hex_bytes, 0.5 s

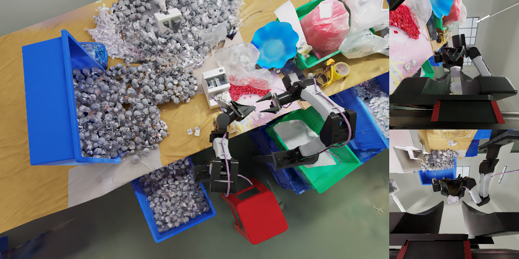R 319 913 264, -90 34 -28, 30 -1 -95, 49. L 274 905 253, 77 2 64, 1 -100 3, 24. Camera 1117, 0 99 16, 100 0 0

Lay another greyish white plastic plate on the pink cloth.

79281086A7997C78C472F80080080080080080AD7F
